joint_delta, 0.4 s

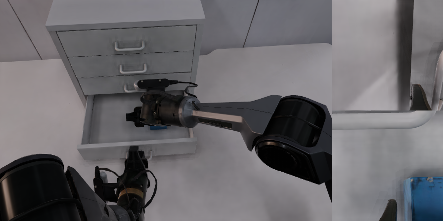R joints 49 131 -94 -39 46 76, 399 11 74, 48 -4 -88, -6 -100 1, 74. L joints -67 119 -31 -62 -56 -86, 270 74 68, 83 -13 -55, 54 -4 84, 34. Camera 4 38 678, 56 -7 -82, -13 -99 0

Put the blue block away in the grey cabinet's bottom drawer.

R516333585535578451513 L564518466557516512501
